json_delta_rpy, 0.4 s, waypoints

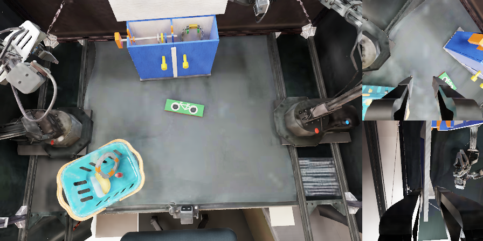R 334 -145 324, -4 98 -18, -100 -4 -4, 13. L 106 348 340, 17 -20 -96, 64 -72 27, 27. Camera -182 14 814, 25 -1 -97, -5 -100 -1

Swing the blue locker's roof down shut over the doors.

{"right": {"position": {"x": -29.7, "y": -1.2, "z": -2.4}, "rotation": {"roll": 0.9, "pitch": -18.4, "yaw": -0.3}, "grip": 0.21}, "left": {"position": {"x": 0.3, "y": -0.1, "z": 0.0}, "rotation": {"roll": 0.1, "pitch": 0.0, "yaw": 0.0}}}
